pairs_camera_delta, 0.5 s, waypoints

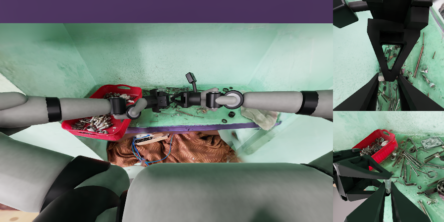R 33 -58 505, -84 -6 54, 54 -19 82, 9. L 20 -60 505, 85 -18 49, 12 98 15, 30. Base. Camera 434, 1 -69 -72

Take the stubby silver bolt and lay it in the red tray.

R: position x=+0 y=+0 z=+0 grip=+15 | L: position x=-1 y=+0 z=+2 rotation rx=+0.0 ry=-0.6 rz=-0.4 grip=-8
